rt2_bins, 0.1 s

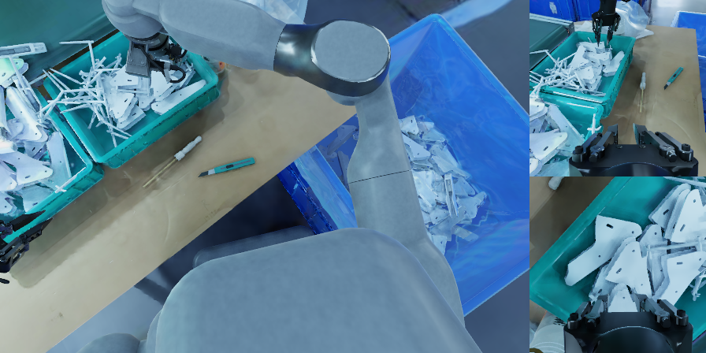R 615 93 80, 24 3 -97, 34 93 12, 35. L 290 361 181, 51 -57 -64, -75 -67 0, 21. Camera 109 -25 857, 23 -6 -97, -23 -97 0

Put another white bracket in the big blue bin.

0 129 128 124 128 128 128 153 128 128 128 128 128 128 191
